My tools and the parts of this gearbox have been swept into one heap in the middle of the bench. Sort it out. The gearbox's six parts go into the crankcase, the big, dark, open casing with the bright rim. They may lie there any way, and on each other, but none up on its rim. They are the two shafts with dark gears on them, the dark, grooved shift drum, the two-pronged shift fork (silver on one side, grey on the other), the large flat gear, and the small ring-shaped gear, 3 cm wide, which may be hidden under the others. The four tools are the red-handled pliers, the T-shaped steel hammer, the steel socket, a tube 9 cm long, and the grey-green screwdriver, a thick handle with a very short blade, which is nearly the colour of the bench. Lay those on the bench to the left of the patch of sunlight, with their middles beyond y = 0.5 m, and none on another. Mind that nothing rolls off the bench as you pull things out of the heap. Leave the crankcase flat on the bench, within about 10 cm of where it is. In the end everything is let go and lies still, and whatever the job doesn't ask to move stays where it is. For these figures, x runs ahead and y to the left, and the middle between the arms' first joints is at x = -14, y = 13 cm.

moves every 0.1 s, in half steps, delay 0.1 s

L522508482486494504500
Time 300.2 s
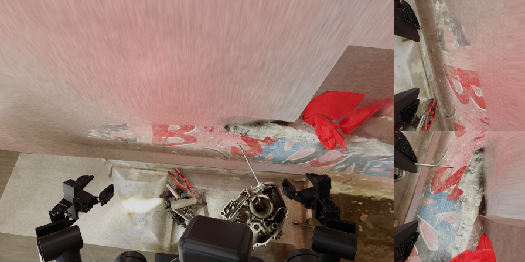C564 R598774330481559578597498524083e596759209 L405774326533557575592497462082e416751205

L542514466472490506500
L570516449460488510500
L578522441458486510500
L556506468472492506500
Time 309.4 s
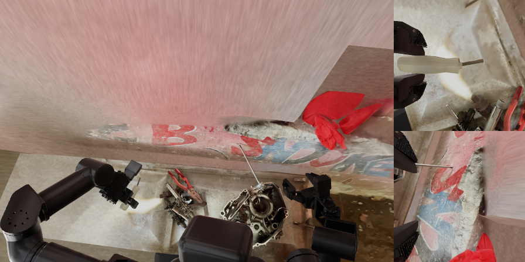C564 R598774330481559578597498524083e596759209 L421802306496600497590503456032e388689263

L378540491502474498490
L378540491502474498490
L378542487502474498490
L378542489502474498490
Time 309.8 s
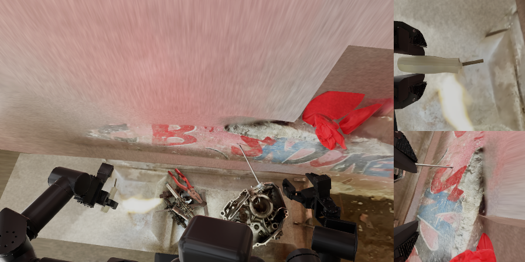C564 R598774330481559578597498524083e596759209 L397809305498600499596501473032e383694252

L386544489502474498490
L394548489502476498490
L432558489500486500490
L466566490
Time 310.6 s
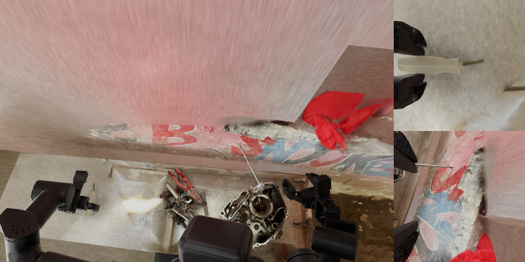C564 R598774330481559578597498524083e596759209 L374828303500600501599500490032e385699255

L500504498500500500513
L500502498500500500506
L500502496
L500502496
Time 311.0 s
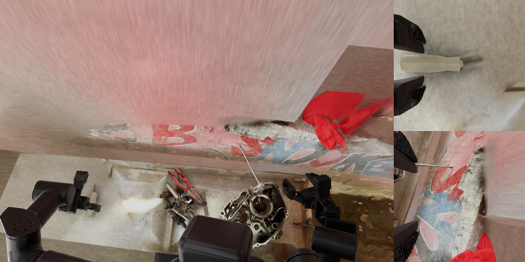C564 R598774330481559578597498524083e596759209 L374828304500600501599500490044e385699255

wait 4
L500464500
L502428500
L536408516502492500500
L572408527504484500500
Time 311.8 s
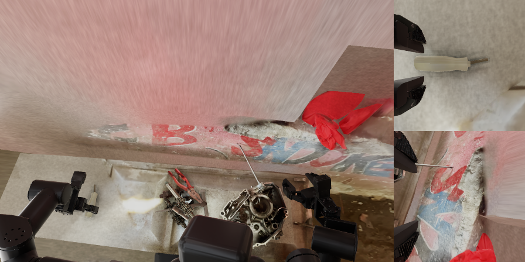C564 R598774330481559578597498524083e596759209 L374821300499600498600501491044e383697251

L610434529504480498500
L624462527502476498500
L632476519500476498500
L630480515500476500500
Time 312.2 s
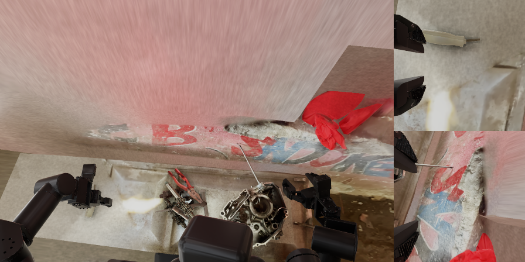C564 R598774330481559578597498524083e596759209 L395809305498600499600502508044e382696248

L632482513500476500500
L632482511498476500500
L630482509498476500500
L630482509498476500500
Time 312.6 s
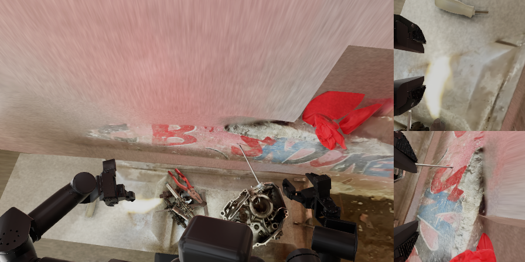C564 R598774330481559578597498524083e596759209 L420806308498600498596503527044e384695254

L632484511498476500500
L632486511498476500500
L632494511498476500500
L634498511498476500500
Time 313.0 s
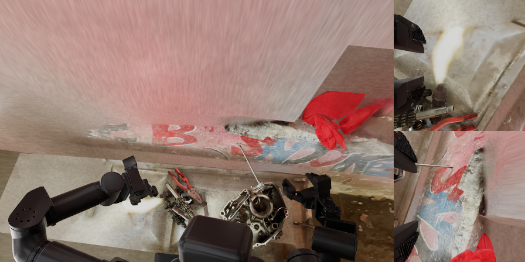C564 R598774330481559578597498524083e596759209 L446803310498600496589504545044e390694267

L632504509498476500500
L630508509500478500500
L608510507500482500500e564552562
L588508505500486500500e550560540
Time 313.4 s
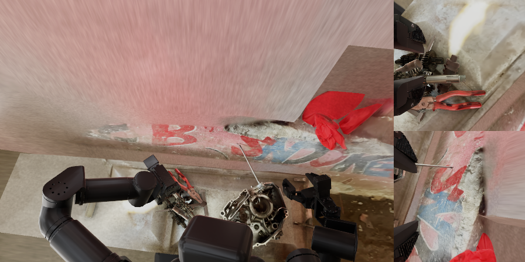C564 R598774330481559578597498524083e596759209 L470804312497600495580505560044e402698285

L548506502498492498500
L522502502
L502500506
L502498504
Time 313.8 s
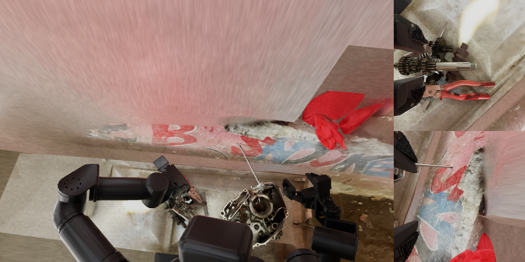C564 R598774330481559578597498524083e596759209 L478805312498600494577506564044e408704289

L502498504
L502498504
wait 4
L502528500
L502558500
L500566494
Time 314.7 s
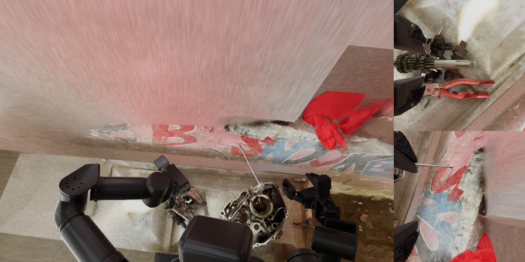C564 R598774330481559578597498524083e596759209 L479808314499600494577505564044e408706289

L496558490e502558484
L498542494e496556480
L500536492
L502518498502500500460
